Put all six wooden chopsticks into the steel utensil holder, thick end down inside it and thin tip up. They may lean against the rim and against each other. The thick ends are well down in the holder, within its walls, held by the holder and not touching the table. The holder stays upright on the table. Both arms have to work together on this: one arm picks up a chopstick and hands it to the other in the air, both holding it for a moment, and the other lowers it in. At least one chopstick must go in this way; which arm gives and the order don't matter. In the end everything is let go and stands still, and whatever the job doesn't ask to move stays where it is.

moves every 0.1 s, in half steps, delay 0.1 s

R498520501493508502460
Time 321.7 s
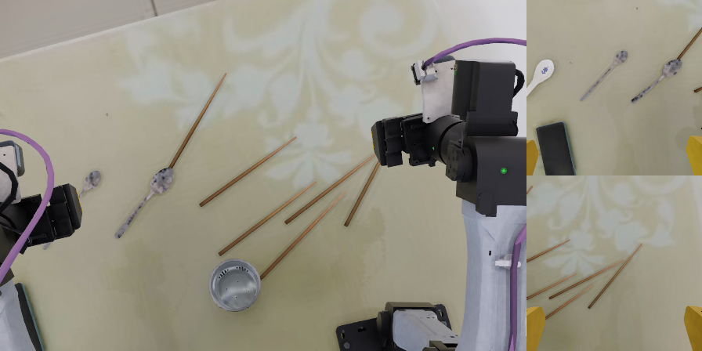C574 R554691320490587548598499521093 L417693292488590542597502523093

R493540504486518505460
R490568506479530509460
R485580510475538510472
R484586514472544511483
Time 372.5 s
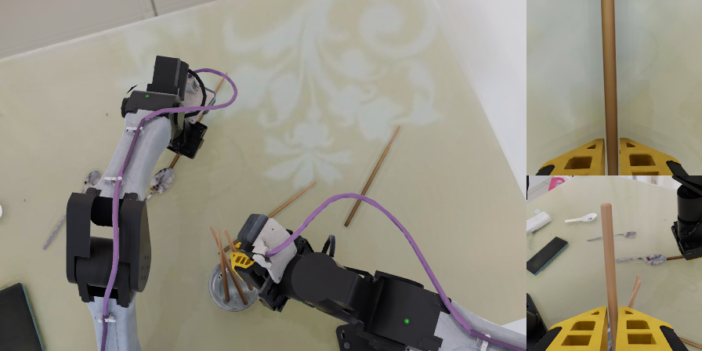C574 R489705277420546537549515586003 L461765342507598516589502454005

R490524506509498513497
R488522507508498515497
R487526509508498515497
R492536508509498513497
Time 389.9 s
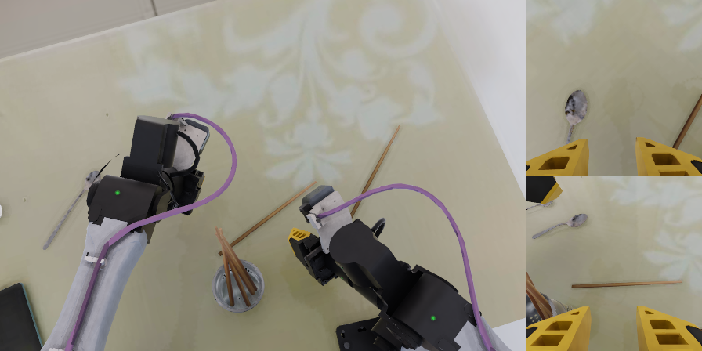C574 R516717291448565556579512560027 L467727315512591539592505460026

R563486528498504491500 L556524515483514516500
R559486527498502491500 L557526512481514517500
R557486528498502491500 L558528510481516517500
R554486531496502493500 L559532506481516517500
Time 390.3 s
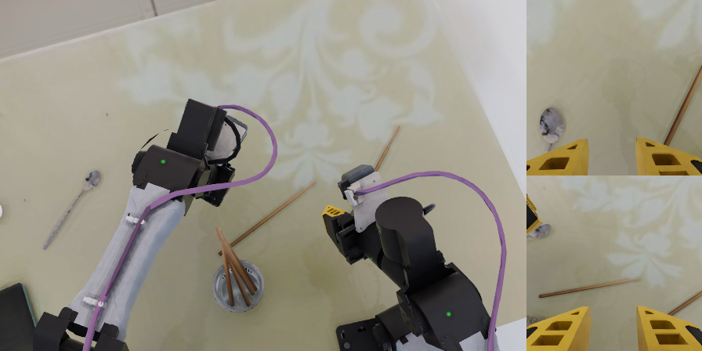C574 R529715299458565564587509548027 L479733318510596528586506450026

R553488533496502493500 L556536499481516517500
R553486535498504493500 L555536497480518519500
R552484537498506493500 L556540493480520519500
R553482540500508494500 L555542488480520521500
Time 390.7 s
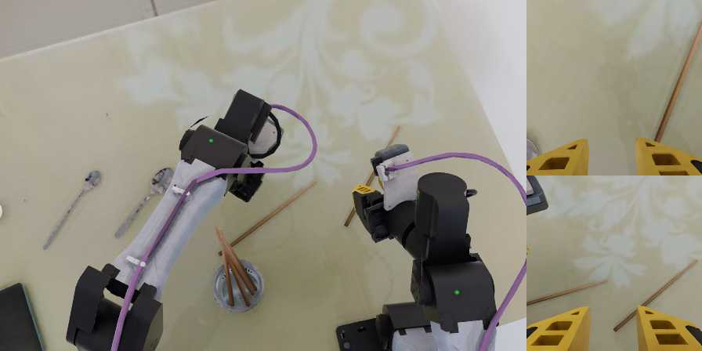C574 R541715306468567567592506538027 L490741319507598517580505440026

R555480542502512494500 L550544483480522521500
R554478544504514495500 L549544480480522521500
R550472543506514493500 L542542476482522520500
R544466543508512494500 L533538478482520520500
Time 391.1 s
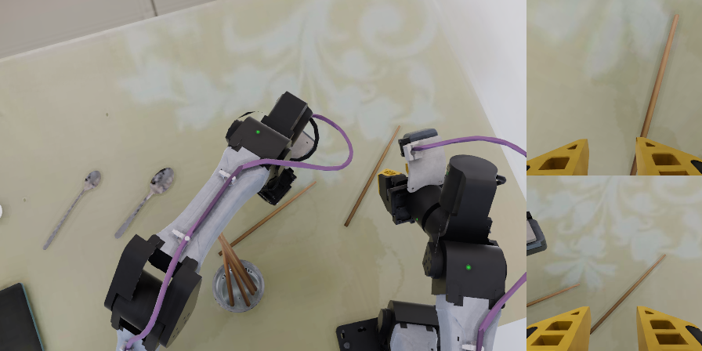C574 R552715312478569568596504527027 L502749317502600507573503431026

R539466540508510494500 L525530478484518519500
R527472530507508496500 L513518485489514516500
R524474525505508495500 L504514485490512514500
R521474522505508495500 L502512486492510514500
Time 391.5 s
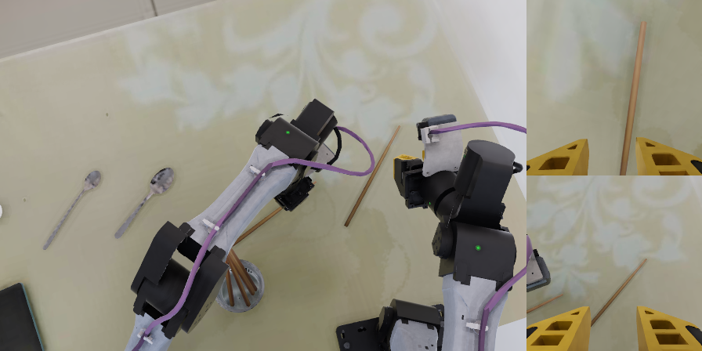C574 R557714317483570570598503521027 L508755314498600500567502426026

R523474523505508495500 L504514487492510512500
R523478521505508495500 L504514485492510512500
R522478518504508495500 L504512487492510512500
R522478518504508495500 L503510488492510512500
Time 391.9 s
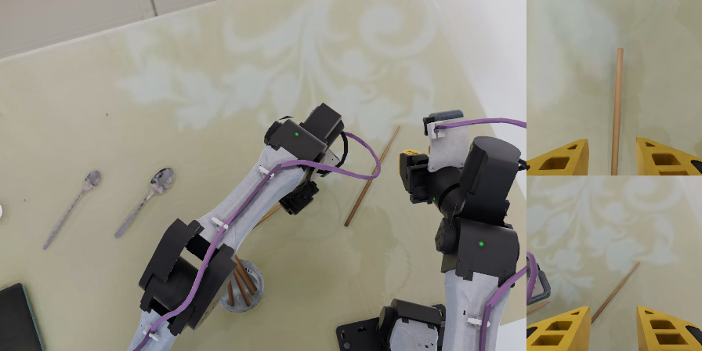C574 R560713319486569571598501518027 L510757313496600498565501424026

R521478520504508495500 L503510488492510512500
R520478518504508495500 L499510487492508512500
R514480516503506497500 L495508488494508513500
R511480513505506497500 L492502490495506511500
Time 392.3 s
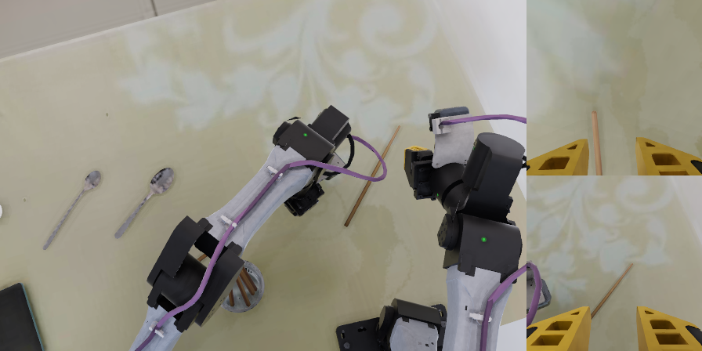C574 R562713320489569571599500516027 L512759312495600496563500422026

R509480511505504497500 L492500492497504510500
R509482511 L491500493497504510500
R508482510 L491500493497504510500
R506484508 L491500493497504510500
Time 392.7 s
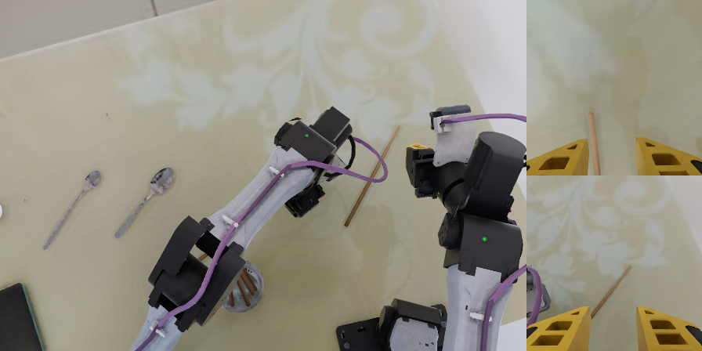C574 R562712321489568572599499515027 L512759312494600496563500422026

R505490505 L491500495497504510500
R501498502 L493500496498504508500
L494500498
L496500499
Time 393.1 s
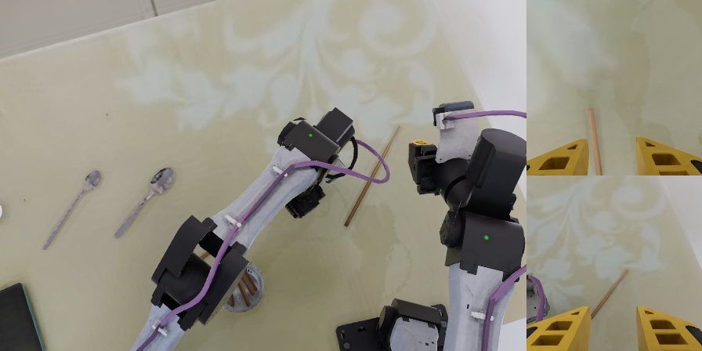C574 R563710322490568573599498515027 L511759312490599495561502421026

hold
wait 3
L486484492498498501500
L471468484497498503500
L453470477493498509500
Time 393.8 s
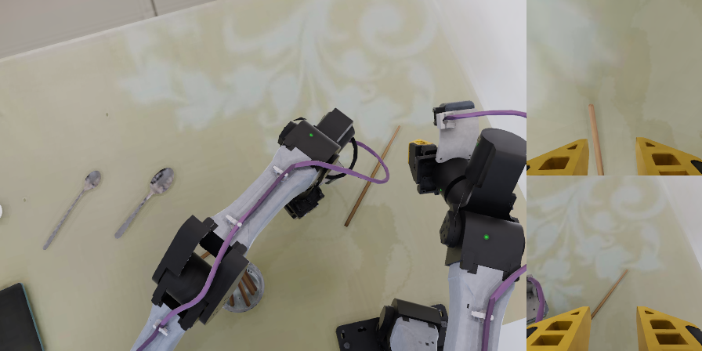C574 R563710322491568573599499514027 L510759311489599494561502421026

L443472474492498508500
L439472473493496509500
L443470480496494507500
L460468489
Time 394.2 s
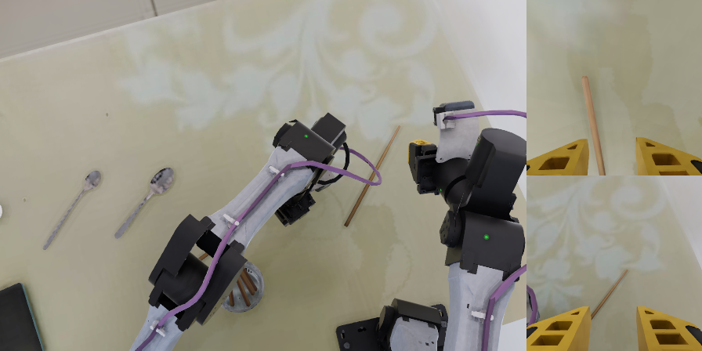C574 R563710322491568573599499514027 L504760307483598488560501420026

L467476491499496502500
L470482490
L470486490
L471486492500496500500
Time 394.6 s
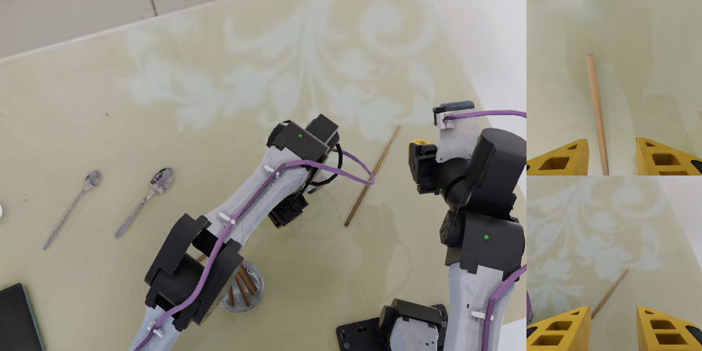C574 R563710322491568573599499514027 L501760306480597486561501421026

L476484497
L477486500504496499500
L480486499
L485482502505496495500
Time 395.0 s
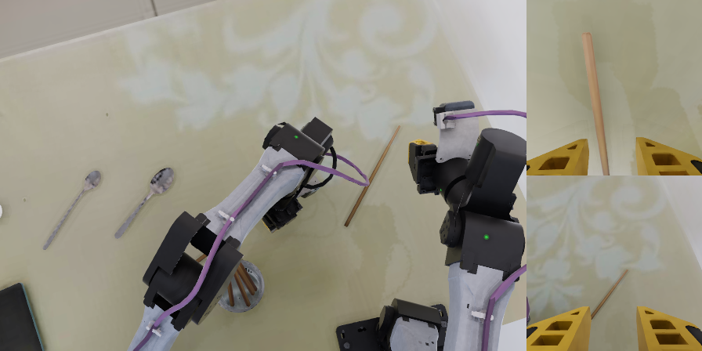C574 R563710322491568573599499514027 L498762304478596483561500421026

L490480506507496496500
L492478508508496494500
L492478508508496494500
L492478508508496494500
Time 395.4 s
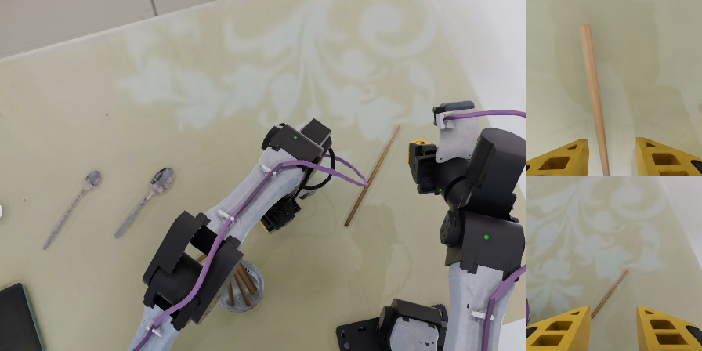C574 R563710322491568573599499514027 L498762304477596483561500421026

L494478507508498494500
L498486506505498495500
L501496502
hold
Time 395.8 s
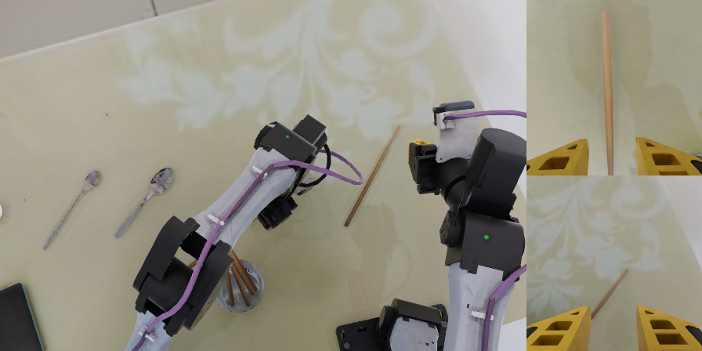C574 R563710322491568573599499514027 L497759305480597486562501422026

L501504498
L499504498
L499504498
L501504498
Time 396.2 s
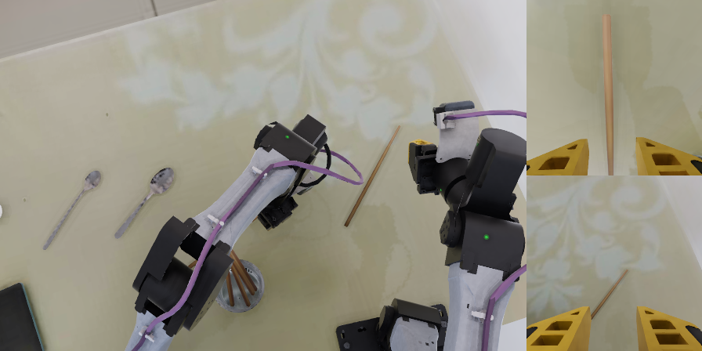C574 R563710322491568573599499514027 L497759305481597486562501422026

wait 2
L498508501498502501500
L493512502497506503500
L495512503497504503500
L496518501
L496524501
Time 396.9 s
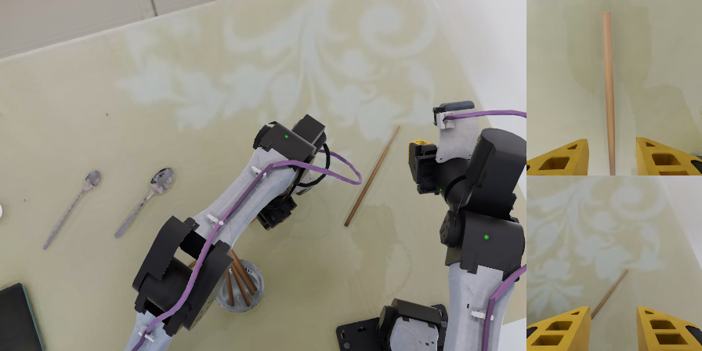C574 R563710322491568573599499514027 L497759305481597486562501421026

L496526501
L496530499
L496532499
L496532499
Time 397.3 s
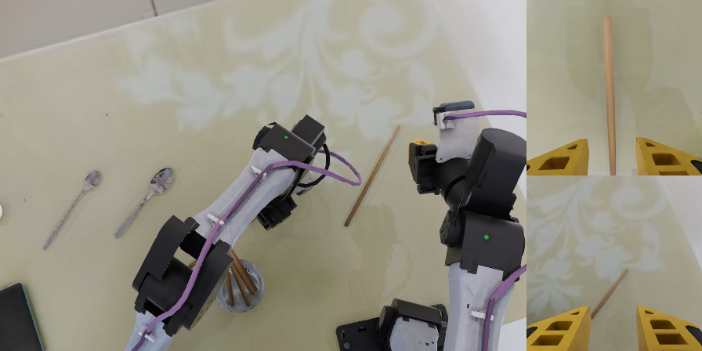C574 R563710322491568573599499514027 L497760305481597487561501421026

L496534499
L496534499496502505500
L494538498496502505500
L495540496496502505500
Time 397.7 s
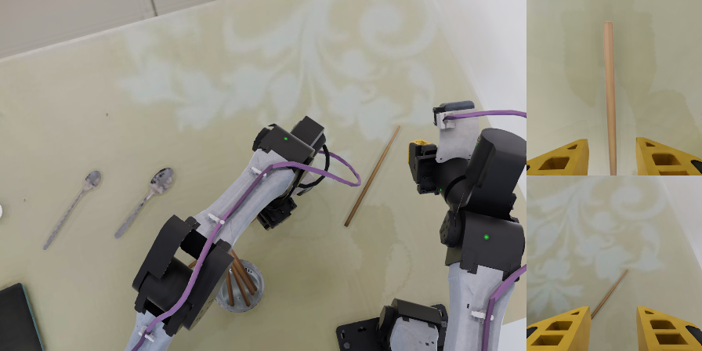C574 R563710322491568573599499514027 L497761306482597487561501421026

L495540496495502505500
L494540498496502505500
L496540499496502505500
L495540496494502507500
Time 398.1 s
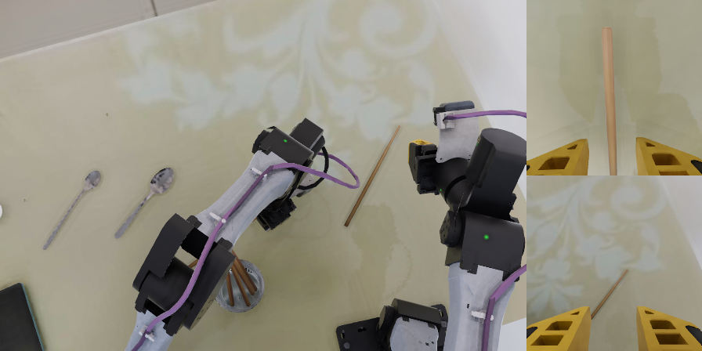C574 R563710322491568573599499514027 L497763305482598488561501421026

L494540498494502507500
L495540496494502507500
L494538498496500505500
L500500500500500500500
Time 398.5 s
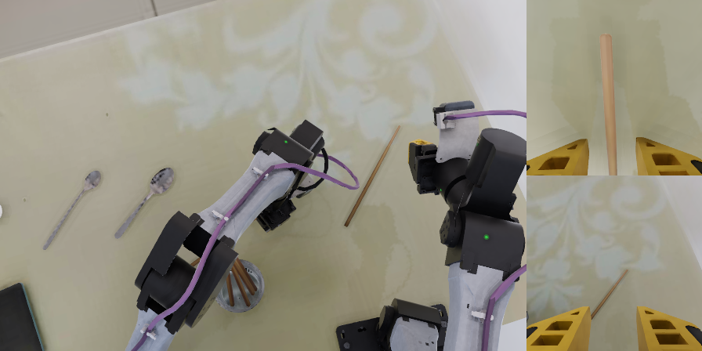C574 R563710322491568573599499514027 L497765305481597487561501421026

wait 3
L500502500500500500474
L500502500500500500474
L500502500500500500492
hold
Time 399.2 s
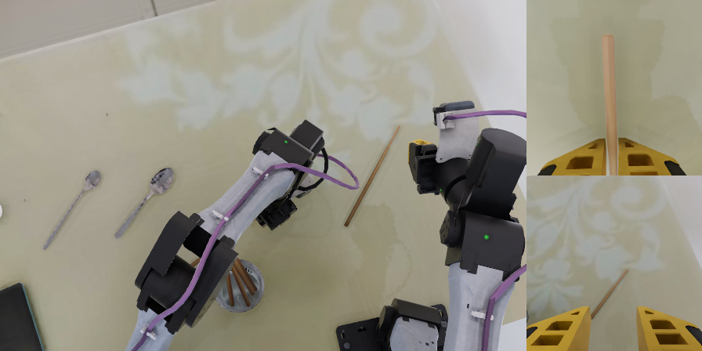C574 R563710322491568573599499514027 L497765305481597487561501421004

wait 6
L500488500
L500474500
R499512504491504502500 L496446507505498491498
R496526507485510502500 L491418516511496482498
R496524507485510502500 L491414516511496482498
R494524507482512503500 L488404513512496478498
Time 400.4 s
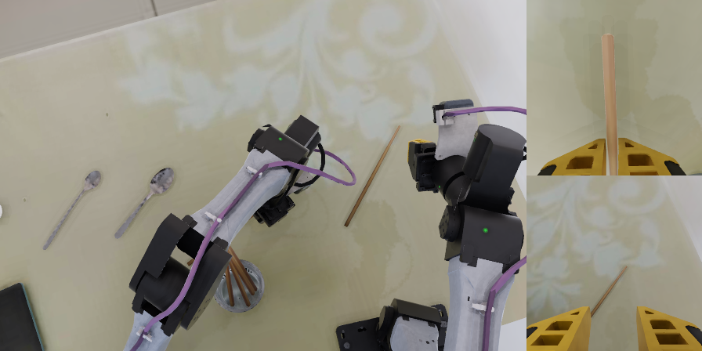C574 R563713323492571570599500512027 L496761308485598491562502422004

R496524505481514503500 L488408505511498476498
R495530505476516504500 L485404500509498474498
R496520501482512503500 L489422495506500479498
R497520497481514503500 L488420492508500477498
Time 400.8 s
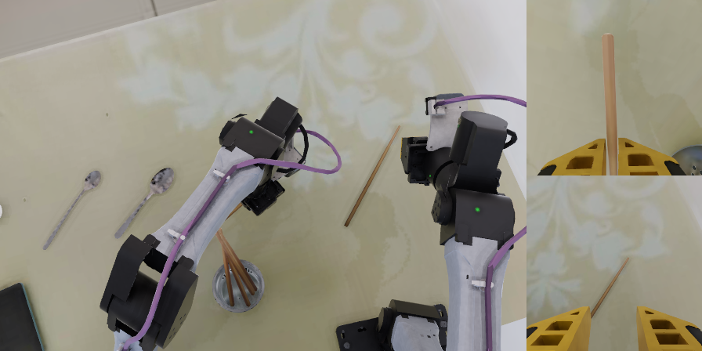C574 R562718325494577564600502507027 L493747312496600499565502424004

R497522497478514504500 L487420488507500475498
R492530500474516505500 L483408487510500472498
R495524496478512504500 L488422490509500475498
R494524492476514504500 L488422484511500476498
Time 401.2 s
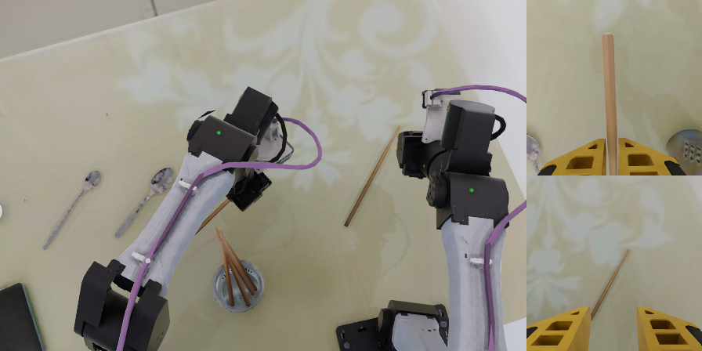C574 R561723326496582557600504500027 L489736313507600506567500426004

R494524492474514503500 L487424480509500474498
R491528495472516505500 L483412479512500470498
R494524492476512504500 L490426485511500474498
R495526488474512503500 L493424479512502472498
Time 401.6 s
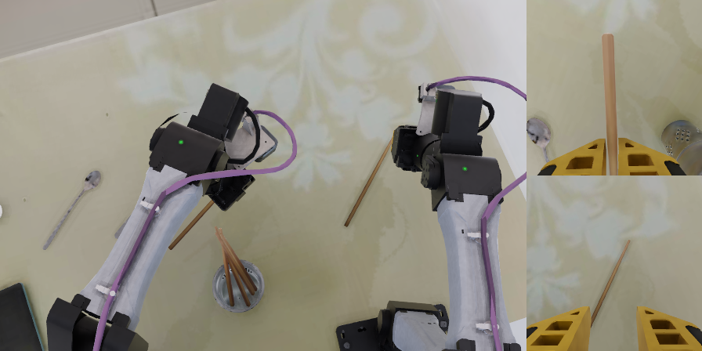C574 R560728327498588548600506493027 L485723312519597516569498428004

R495528488472514503500 L493426473512502470498
R492532492470514504500 L487420472515500469498
R490538491465516505500 L484406469520500466498
R491540489463518504500 L489402466523500463498
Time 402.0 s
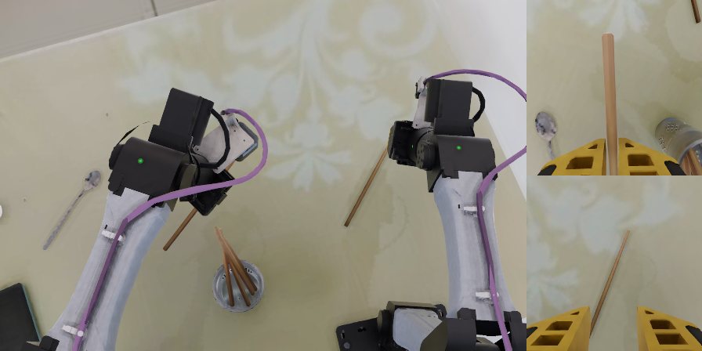C574 R560732329499592540599507487027 L481714310528593522570495429004

R491536487465516505500 L495416465518502466498
R492540485463516506500 L499420458518502464498
R492544483459518505500 L502420455521502460498
R490534483463514504500 L504434462520502464498
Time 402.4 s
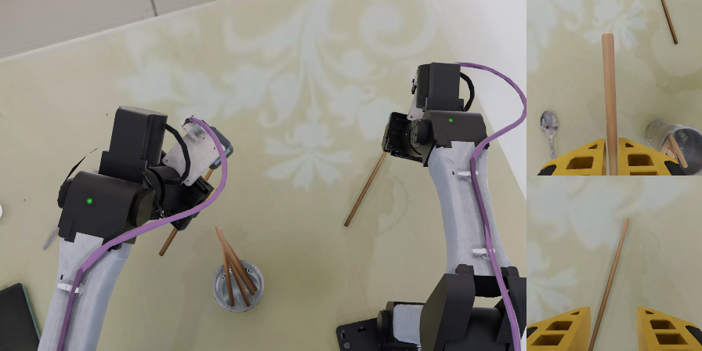C574 R559738330498596527597508478027 L477702304540586532572492431004

R489540480461516506500 L511426460527500462498
R487544478456518509500 L518424457533500457498
R486556482452520509500 L525426447536498452498
R483562479447520512500 L531424442542496447498
